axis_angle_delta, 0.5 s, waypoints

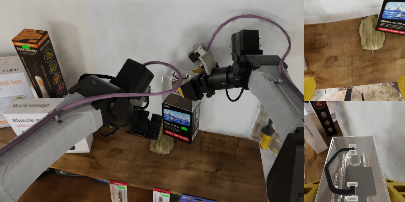R 405 17 254, 23 84 -50, 95 -31 -8, 56. L 270 131 196, 49 -3 -87, -6 -100 0, 94. Camera -121 -7 705, 68 16 -71, 23 -97 0

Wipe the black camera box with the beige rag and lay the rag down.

right position: -1.9 -6.8 3.6; rotation: 0.64 -0.70 0.33 7.8; gripper: 1.5
left position: 3.7 -3.5 -5.4; rotation: 0.09 0.78 0.62 2.8
